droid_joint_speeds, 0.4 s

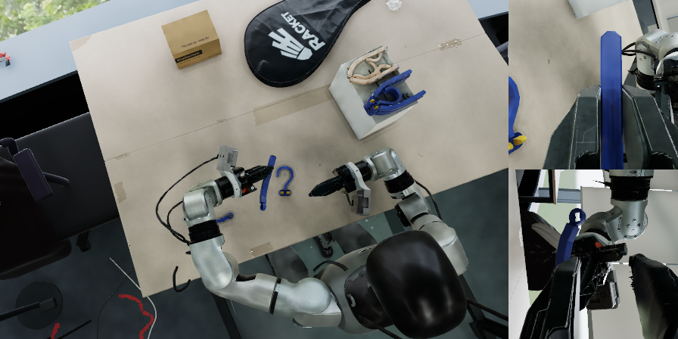R joints -31 -18 5 1 -23 -74 43, 205 31 167, -6 100 3, -5 -3 100, 25. L joints -69 68 -48 30 -87 72 -62, 297 108 146, 9 -95 -29, -36 -31 88, 10. Camera 172 190 942, 17 -7 -98, -36 -93 0

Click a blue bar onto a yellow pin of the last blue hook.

[-0.01, 0.00, -0.01, 0.00, -0.01, -0.02, 0.00, 0.69, 0.00, -0.29, 0.00, 0.02, -0.07, -0.03, -0.18, 1.00]
